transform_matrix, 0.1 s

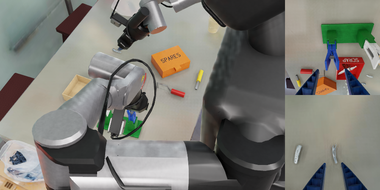R 502 -359 51, 54 -6 -84, -12 -99 -1, 28. L 305 -23 168, 3 -26 -97, 99 11 0, 45. Camera 85 414 937, 22 -53 -82, -92 -38 0
right matrix: 0.830 -0.124 0.544 0.502 -0.109 -0.992 -0.059 -0.359 0.547 -0.010 -0.837 0.051; gripper: 0.028
left matrix: -0.109 0.994 0.031 0.305 0.960 0.113 -0.256 -0.023 -0.258 0.002 -0.966 0.168; gripper: 0.045

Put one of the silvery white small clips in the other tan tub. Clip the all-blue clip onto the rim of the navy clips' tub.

right matrix: 0.831 -0.124 0.542 0.501 -0.109 -0.992 -0.061 -0.361 0.545 -0.008 -0.838 0.049
left matrix: -0.104 0.994 0.032 0.305 0.961 0.109 -0.256 -0.022 -0.258 0.005 -0.966 0.167; gripper: 0.046
